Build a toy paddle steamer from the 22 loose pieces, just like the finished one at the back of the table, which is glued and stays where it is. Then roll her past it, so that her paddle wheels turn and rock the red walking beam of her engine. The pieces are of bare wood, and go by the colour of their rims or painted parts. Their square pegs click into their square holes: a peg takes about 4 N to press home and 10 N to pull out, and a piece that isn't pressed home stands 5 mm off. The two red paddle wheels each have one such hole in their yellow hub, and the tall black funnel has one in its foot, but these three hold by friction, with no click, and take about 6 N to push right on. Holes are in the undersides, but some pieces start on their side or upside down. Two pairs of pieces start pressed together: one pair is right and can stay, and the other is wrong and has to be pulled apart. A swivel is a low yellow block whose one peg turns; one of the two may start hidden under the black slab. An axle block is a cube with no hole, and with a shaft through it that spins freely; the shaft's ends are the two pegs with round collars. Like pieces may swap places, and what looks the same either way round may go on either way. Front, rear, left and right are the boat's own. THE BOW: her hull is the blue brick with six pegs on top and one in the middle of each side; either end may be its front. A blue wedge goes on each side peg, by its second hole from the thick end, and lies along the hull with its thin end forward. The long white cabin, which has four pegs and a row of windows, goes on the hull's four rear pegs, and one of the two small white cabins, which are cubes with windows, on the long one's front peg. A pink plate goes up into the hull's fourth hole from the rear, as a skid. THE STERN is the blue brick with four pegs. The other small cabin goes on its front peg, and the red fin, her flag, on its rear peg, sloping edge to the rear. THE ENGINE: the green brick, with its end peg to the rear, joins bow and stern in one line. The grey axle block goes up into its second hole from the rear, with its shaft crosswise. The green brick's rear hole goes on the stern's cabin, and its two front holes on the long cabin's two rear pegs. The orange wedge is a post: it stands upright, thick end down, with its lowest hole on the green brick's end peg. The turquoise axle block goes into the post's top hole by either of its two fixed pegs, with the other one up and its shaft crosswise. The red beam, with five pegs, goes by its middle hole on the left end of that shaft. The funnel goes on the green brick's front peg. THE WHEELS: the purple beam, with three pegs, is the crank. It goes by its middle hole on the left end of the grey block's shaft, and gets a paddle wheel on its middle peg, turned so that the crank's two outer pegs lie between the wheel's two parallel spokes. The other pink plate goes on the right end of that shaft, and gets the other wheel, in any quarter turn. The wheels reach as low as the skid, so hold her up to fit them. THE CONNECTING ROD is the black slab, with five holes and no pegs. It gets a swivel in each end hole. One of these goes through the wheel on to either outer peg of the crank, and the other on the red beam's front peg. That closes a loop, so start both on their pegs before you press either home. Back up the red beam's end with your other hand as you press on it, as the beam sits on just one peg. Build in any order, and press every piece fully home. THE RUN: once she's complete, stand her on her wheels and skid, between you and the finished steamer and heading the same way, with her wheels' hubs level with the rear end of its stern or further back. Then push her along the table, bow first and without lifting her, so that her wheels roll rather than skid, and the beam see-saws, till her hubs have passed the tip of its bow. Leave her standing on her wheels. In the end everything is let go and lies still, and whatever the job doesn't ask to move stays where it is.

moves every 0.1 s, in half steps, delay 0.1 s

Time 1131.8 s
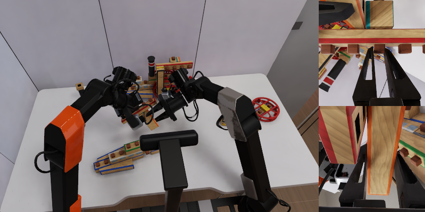C551 R489671371416540464551581472031 L478671385528585545416544469013

R502504498 L496496503
R502504500 L496496503
R502504498 L496496503
L498496502
L498496502
L498496502
